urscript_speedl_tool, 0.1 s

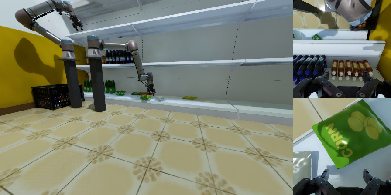R 72 320 1503, 11 99 9, -60 0 80, 87. L -937 -572 1696, 15 88 44, -94 -1 35, 88. Camera -608, 0 23 97, 100 0 0

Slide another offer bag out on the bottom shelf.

speedl(in_tool([0.004, 0.002, 0.025, 0.00, 0.00, 0.00]), a=5) # right
rq_move(0) # right
speedl(in_tool([0.000, 0.000, 0.000, 0.00, 0.00, 0.00]), a=5) # left
rq_move(0) # left
